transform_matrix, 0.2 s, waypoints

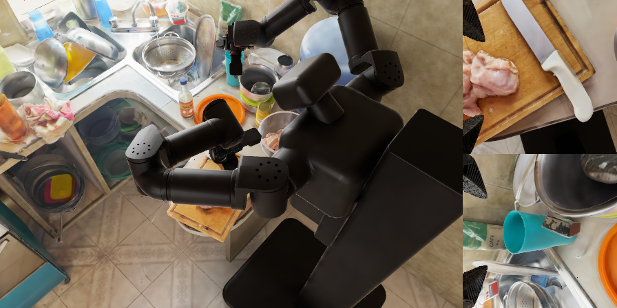R 612 -337 219, 47 -50 -73, 73 68 0, 90. L 257 88 79, -1 -5 -100, -95 30 -1, 95. Camera -212 580 1222, 39 -42 -82, -74 -68 0
right matrix: -0.496 0.729 0.471 0.612 0.533 0.684 -0.498 -0.337 -0.686 0.003 -0.728 0.219; gripper: 0.090
left matrix: -0.301 -0.954 -0.009 0.257 -0.953 0.301 -0.048 0.088 0.048 -0.006 -0.999 0.079; gripper: 0.095

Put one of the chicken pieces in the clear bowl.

right matrix: -0.498 0.729 0.470 0.611 0.533 0.685 -0.497 -0.337 -0.684 0.003 -0.729 0.217
left matrix: -0.300 -0.954 -0.009 0.257 -0.953 0.300 -0.048 0.088 0.048 -0.006 -0.999 0.079
